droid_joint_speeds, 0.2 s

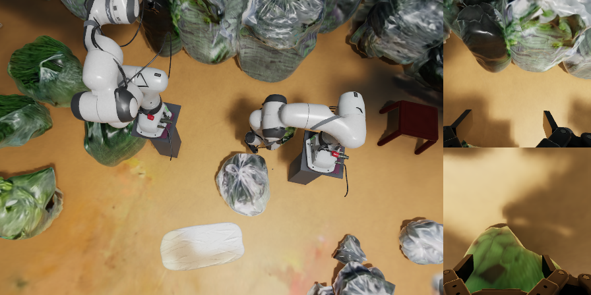R joints 96 93 -14 -102 -34 168 -8, 140 -216 102, 37 -37 -85, 70 71 -1, 88. L joints 6 -65 5 -161 1 125 7, 344 527 905, 48 0 -88, 1 -100 1, 88. Camera -595 -11 1901, 32 5 -95, 20 -98 2

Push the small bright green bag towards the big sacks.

[0.11, 0.00, -0.05, -0.11, -0.01, 0.20, 0.00, 0.00, 0.00, 0.00, 0.00, 0.00, 0.00, 0.00, 0.00, 0.00]
